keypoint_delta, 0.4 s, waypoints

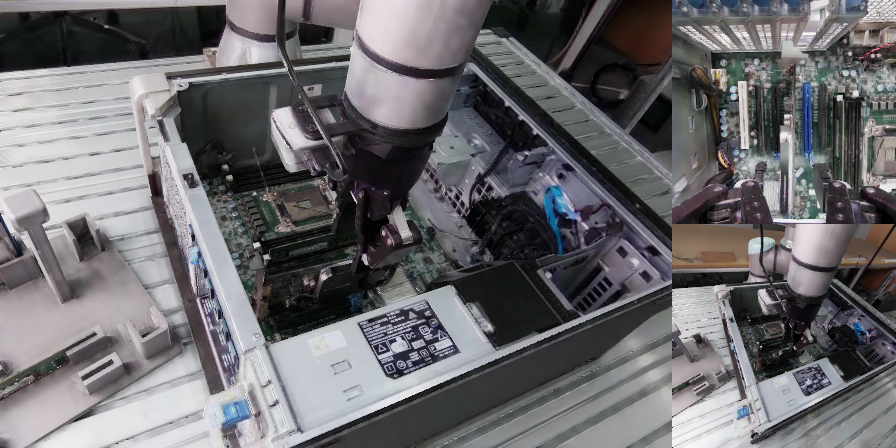R 79 366 302, 1 100 3, -39 -2 92, 42. Camera 491, 12 74 66, 99 -16 0

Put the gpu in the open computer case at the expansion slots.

R500413498518502457482500545
